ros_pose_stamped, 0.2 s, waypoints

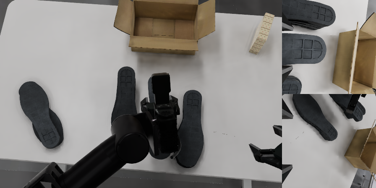R 417 -285 172, 50 49 -71, 70 -71 0, 79. L 497 8 123, 63 13 -76, 24 -97 2, 63. Camera 142 6 1094, 36 5 -93, 15 -99 0
right_pose: {position: {x: 0.4167, y: -0.2849, z: 0.1715}, orientation: {x: -0.856, y: -0.348, z: -0.353, w: 0.146}}
right_gripper: {position: 0.0792}
left_pose: {position: {x: 0.4972, y: 0.0080, z: 0.1230}, orientation: {x: -0.931, y: -0.116, z: -0.344, w: 0.030}}
left_gripper: {position: 0.0625}

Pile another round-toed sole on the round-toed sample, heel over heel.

right_pose: {position: {x: 0.4168, y: -0.2852, z: 0.1715}, orientation: {x: -0.856, y: -0.350, z: -0.352, w: 0.145}}
right_gripper: {position: 0.0795}
left_pose: {position: {x: 0.4995, y: -0.0271, z: 0.1215}, orientation: {x: -0.932, y: -0.110, z: -0.345, w: 0.028}}
left_gripper: {position: 0.0267}
